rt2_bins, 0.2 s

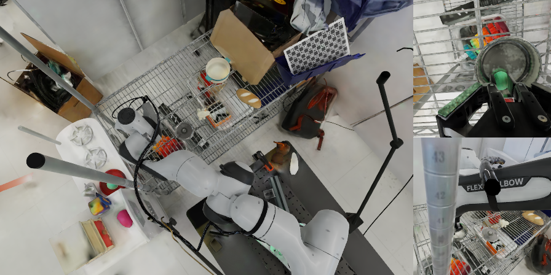R 743 296 -13, 4 1 -100, -100 4 -4, 24. Camera 313 212 1271, 19 -13 -97, -54 -84 0

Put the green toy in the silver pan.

0 127 124 128 128 128 128 255
